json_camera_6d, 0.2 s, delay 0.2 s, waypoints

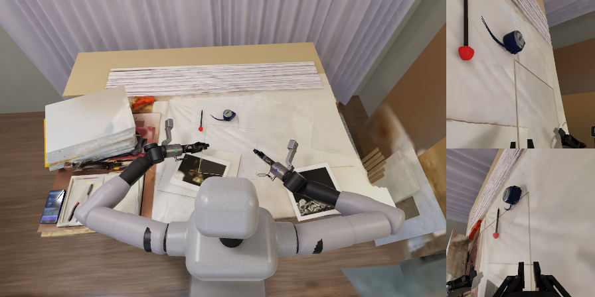R 159 17 1165, -51 -45 73, 54 50 68, 12. L -84 -9 1176, 81 -10 58, 50 -39 -77, 16. Camera 1083, -1 -52 -86
{"right": {"position": [0.159, 0.017, 1.165], "rotation": [0.666, -0.746, 0.012, 0.542, 0.495, 0.679], "gripper": 0.012}, "left": {"position": [-0.084, -0.009, 1.176], "rotation": [-0.306, -0.914, 0.266, 0.503, -0.393, -0.770], "gripper": 0.016}}

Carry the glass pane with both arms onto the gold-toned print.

{"right": {"position": [0.133, 0.020, 1.160], "rotation": [0.637, -0.770, 0.020, 0.546, 0.470, 0.694], "gripper": 0.009}, "left": {"position": [-0.102, 0.006, 1.165], "rotation": [-0.329, -0.907, 0.262, 0.505, -0.403, -0.763], "gripper": 0.010}}
